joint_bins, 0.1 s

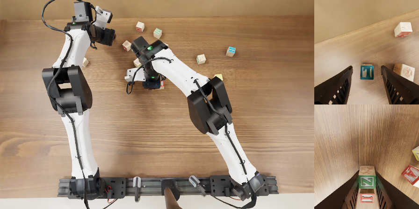R joints 36 148 128 -66 -5 -56, 402 64 20, 0 12 -99, 100 3 0, 30. L joints 4 152 131 -36 14 21, 638 251 47, 56 -21 -80, -36 -93 -1, 58. Camera 65 30 786, 31 0 -95, -2 -100 -1

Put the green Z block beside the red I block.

128 128 128 128 128 128 55 128 128 126 130 128 127 164
